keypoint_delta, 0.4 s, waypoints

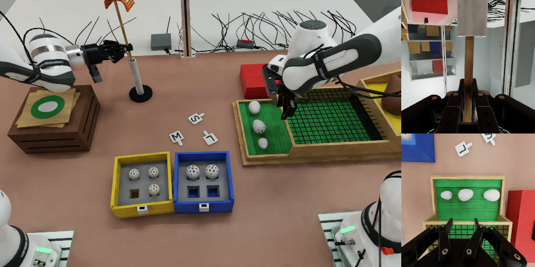R 304 730 652, 1 100 0, -5 0 100, 63. L -285 604 881, 88 10 47, -47 0 88, 11. Camera 869, 0 80 60, 100 0 0

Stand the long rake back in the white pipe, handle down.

R501499497501500498499499507 L502508506507496490497496508
